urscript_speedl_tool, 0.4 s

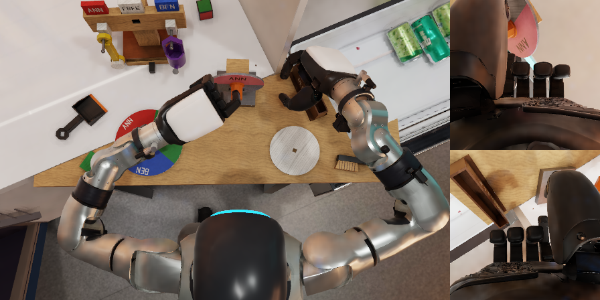R 128 759 281, -82 57 6, 4 -4 100, 32, tips -65 76 186, -70 126 191, -56 85 122, -74 95 116, -93 101 109. L -2 735 243, 60 60 53, -73 68 6, 48, tips -25 -60 199, -26 -130 204, -29 -83 134, -49 -87 131, -70 -93 128. Camera 878, 0 98 18, 100 0 0

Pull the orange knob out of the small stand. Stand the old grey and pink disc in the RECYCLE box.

speedl(in_tool([0.000, 0.000, 0.000, 0.00, 0.00, 0.00]), a=5) # right
rq_move(180) # right
set_thumb([0.000, 0.000, 0.000]) # right
set_index([0.000, 0.000, 0.000]) # right
set_middle([0.000, 0.000, 0.000]) # right
set_ring([0.000, 0.000, 0.000]) # right
set_little([0.000, 0.000, 0.000]) # right
speedl(in_tool([0.000, 0.000, -0.003, 0.00, 0.01, -0.01]), a=5) # left
rq_move(135) # left
set_thumb([0.000, 0.000, 0.000]) # left
set_index([0.000, 0.000, 0.000]) # left
set_middle([0.000, 0.000, 0.000]) # left
set_ring([0.000, 0.000, 0.000]) # left
set_little([0.000, 0.000, 0.000]) # left
